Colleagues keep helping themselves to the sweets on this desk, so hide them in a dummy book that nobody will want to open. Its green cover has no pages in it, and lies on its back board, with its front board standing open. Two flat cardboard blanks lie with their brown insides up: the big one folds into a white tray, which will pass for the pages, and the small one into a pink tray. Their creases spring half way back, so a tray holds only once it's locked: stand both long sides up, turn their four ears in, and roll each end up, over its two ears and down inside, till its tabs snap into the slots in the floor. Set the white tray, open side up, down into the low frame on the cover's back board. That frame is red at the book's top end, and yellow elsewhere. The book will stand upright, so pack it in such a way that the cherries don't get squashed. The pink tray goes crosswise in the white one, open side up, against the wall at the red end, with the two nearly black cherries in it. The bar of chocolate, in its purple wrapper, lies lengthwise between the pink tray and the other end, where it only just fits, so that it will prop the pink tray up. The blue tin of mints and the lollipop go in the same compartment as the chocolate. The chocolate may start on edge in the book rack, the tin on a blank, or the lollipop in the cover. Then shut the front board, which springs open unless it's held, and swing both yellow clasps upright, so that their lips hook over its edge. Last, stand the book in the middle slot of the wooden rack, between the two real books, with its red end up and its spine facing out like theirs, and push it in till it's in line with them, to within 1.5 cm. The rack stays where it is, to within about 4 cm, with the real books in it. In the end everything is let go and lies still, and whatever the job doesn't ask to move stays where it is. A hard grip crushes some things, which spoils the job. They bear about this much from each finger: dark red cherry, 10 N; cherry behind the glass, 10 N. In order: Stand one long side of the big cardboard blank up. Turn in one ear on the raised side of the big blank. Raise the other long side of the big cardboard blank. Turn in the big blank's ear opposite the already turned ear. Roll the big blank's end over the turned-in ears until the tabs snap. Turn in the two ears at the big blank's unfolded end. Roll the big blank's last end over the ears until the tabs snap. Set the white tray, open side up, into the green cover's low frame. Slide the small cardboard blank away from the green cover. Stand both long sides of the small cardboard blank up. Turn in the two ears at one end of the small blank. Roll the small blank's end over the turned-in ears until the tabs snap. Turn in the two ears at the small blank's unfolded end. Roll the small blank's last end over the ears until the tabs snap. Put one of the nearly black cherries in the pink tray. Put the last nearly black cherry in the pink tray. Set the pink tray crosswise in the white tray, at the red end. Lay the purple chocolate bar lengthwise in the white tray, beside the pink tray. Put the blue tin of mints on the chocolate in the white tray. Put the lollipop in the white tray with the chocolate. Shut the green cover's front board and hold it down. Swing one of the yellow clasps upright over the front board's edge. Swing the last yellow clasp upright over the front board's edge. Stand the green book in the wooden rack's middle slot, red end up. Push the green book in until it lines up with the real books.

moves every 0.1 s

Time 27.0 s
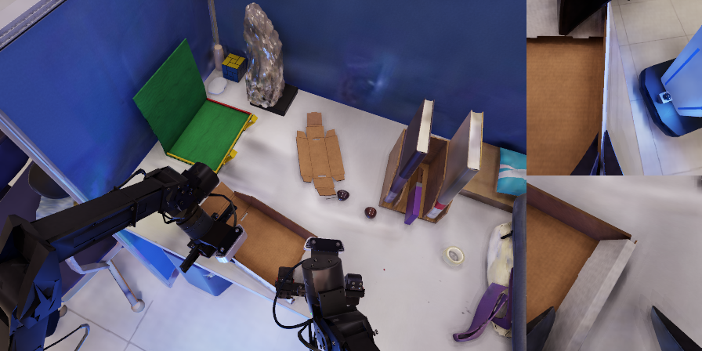C559 R529682298504581559599504488088 L486682305557573461443500418002

R515490503507528495500 L497504503502500502498
R514491503507528495500 L497505503502500502498
R513491503507528495500 L497505503502500502498
R513490502507528495500 L497504503502500502498
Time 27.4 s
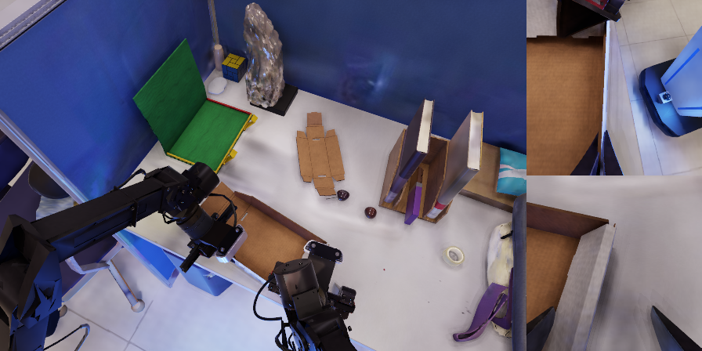C559 R528683297521579557593501464088 L486682305557573461443500418002

R513490501507527495500 L497504503502500502498
R514489503506519495500 L497504503502500502498
R514489505506512496500 L496505503502500502498
R514488507506507496500 L497504503502500502498
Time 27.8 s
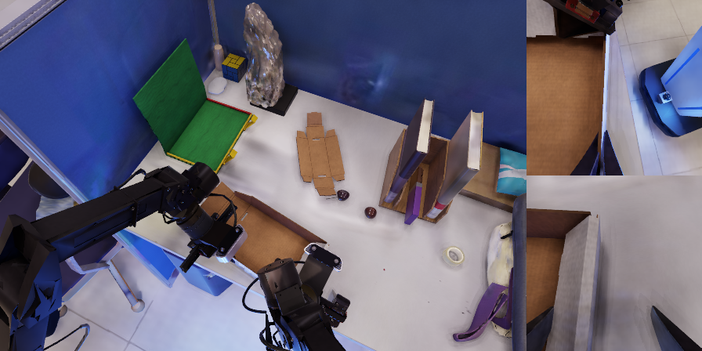C559 R528683295532579553585501447088 L486682305557573461443500418002

R514488508506506495500 L497504503502500502498
R514488508506505495500 L496504503502500502498
R514488508505505495500 L496504503502500502498
R514489508505505495500 L496505503502500503498
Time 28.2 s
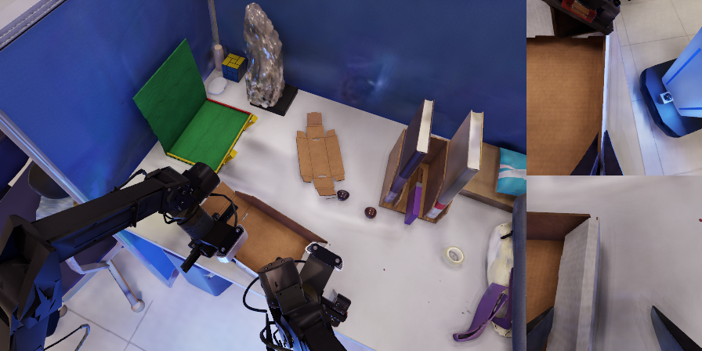C559 R529682296533578553584501446088 L487682305557573461443501418002

R512490506505504495500 L495504502502500503498
R509494503503503496500 L495504501501500503498
R506496502502502497500 L494504501501500504498
R505497500 L493504501501500504498
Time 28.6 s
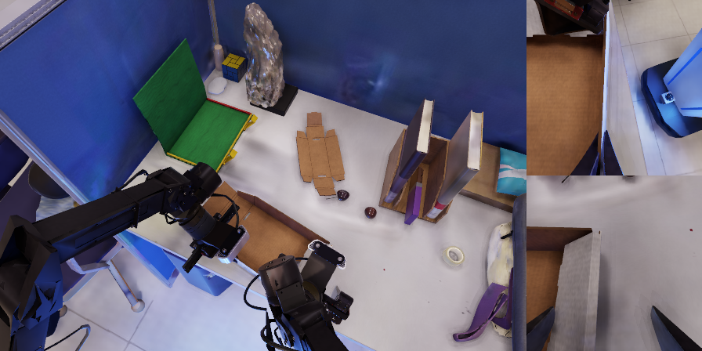C559 R530681297536576555583501445088 L487682305557572462443502418002

R504497500 L493504502501500504498
R504498500 L493504502501500504498
R504499500 L493504501500499504498
R503499500 L493504501500499504498
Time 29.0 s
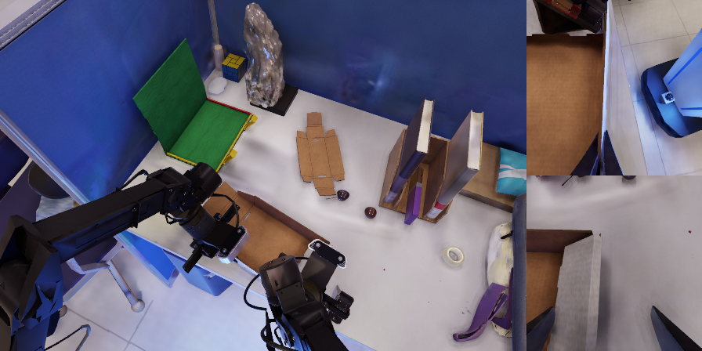C559 R530681297536575555583501444088 L488682305557572462443502418002

R503499499 L493504502501499504498
R500502502500501499460 L493504502501500504498
R497504506500501499460 L493504502501500504498
R497506506499501499460 L491504502500499504498
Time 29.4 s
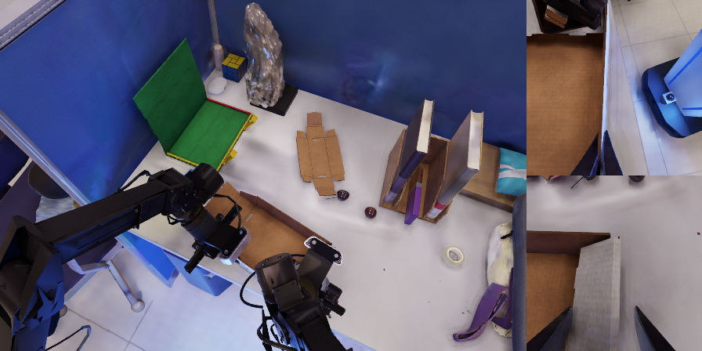C559 R528680300535574557584503445051 L489682304557572462442503419002

R501508503498502498460 L489504503500498504498
R502508501498502498460 L489504503500498505498
R502507501498502498465 L489504503500499505498
R495508502498500500476 L489505503500499505498
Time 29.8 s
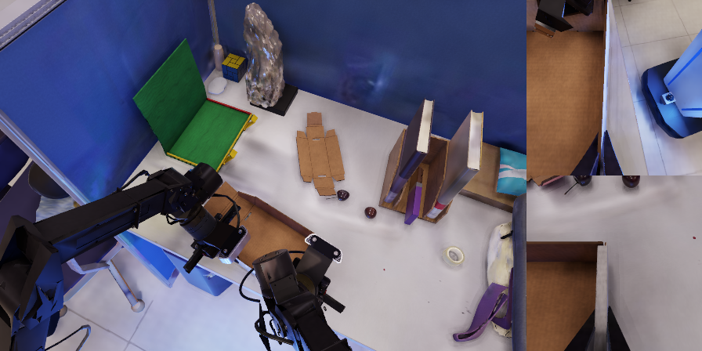C559 R530681301540572556581499442008 L488682305557572462443502418002

R488510504497498503493 L491504502500499504498
R489510502498498503493 L492504501500499504498
R490509501498498504493 L493504501500500504498
R490509501498498505493 L493504500501500504498
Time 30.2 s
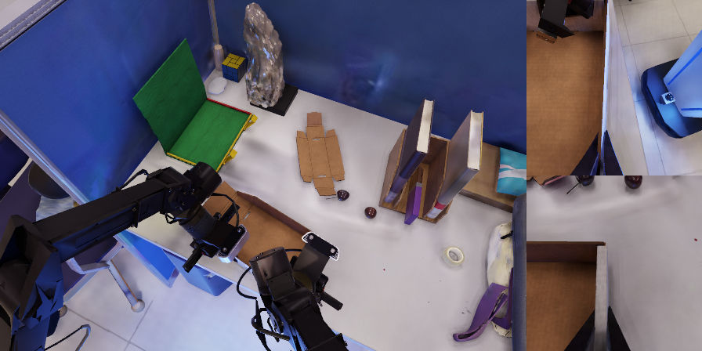C559 R529681302542572555581497442008 L487682305557572462443502418002

R490509500498498505493 L493504500501500504498
R490509500498498505493 L493504500501500504498
R490509500499498505493 L493504500501500504498
R490509500499498505493 L493504500501500504498
R490509500499498505493 L493504500501500504498
R490509500498498505493 L493504500501500504498
R490509500498498505493 L493504500501500504498
R490509500498498505493 L493504500501500504498
R490509500498498505493 L493504500501500504498
R490509500498498505493 L493504500501500504498
R490509500499498505493 L493504500501500504498
R490509500499498505493 L493504500501500504498
R490508500498498505493 L493504500501500504514
R490506500498498505493 L493504500500500504514
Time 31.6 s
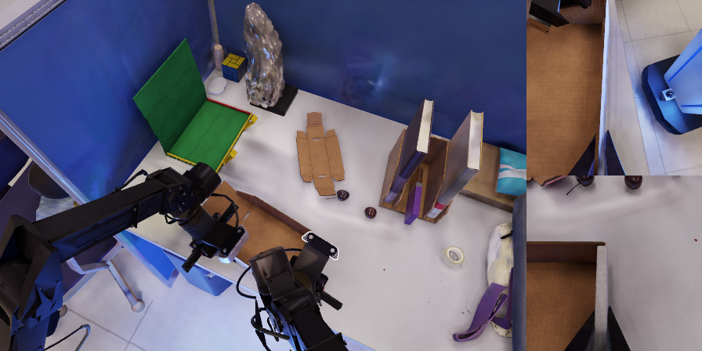C559 R529681302542572555581497442008 L485685306554576464444501417009

R490505500498498505493 L494486499499500502510
R490504499498497505493 L501463496497500496500
R491503499498497505493 L496460496495493497500
R491502499498497504493 L491463496492486498500
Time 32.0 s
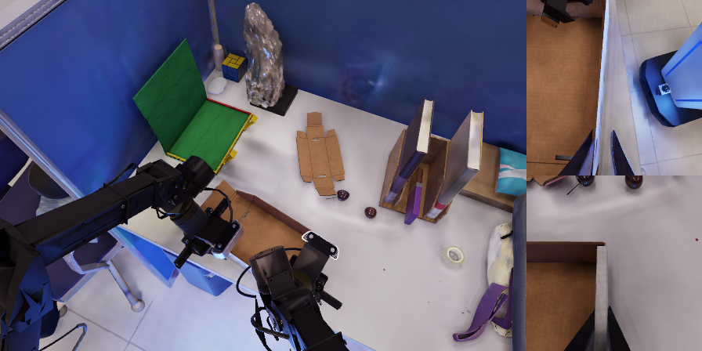C559 R529681302541573555581498442009 L482678307553578466448498415015

R493502501498493504492 L488475495489482499500
R498502504498490503492 L487482495488480499500
R501503507499489503492 L487486496489480499500
R502502508500489503492 L487487497489480500500
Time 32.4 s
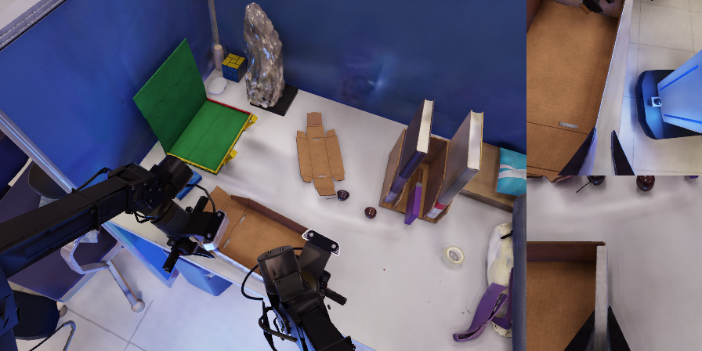C559 R529681303536573557586498449009 L476675306558576471468490406016

R499502505500492503492 L487488497489479501500
R488502503498491504493 L491486501492479499500
R483503501498492505493 L493484502493480498500
R483504500498493505493 L492485502493480498500
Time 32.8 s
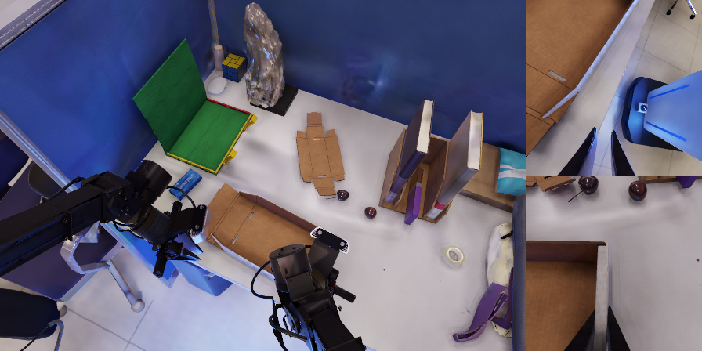C559 R534681304537572559586497449008 L468674305559578478495476403016

R483504500498493505493 L493486502494482497500
R483503500498493505493 L495487502495484497500
R486503500498494505493 L498487503496487496500
R490502501499496504493 L503488503498493496500
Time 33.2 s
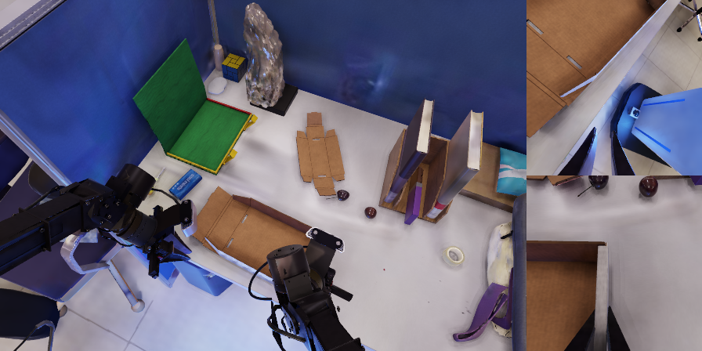C559 R531681304533573559588498453008 L463673305560578485519468407016

R493502500499498503493 L503488502498494495500
R494502500499498503493 L502488501498493496500
R495502500 L501487502498492496500
R497502500 L500488503498492496500
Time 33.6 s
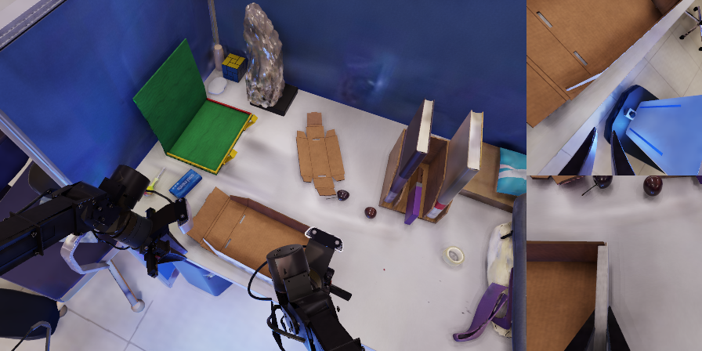C559 R530681305532574560589499454008 L460673304560579488528465411016

R498502499 L502489502499494495500
R498502499 L505489502500497495500
R498502499 L507489502501499495500
R499502499 L508489502502501494500
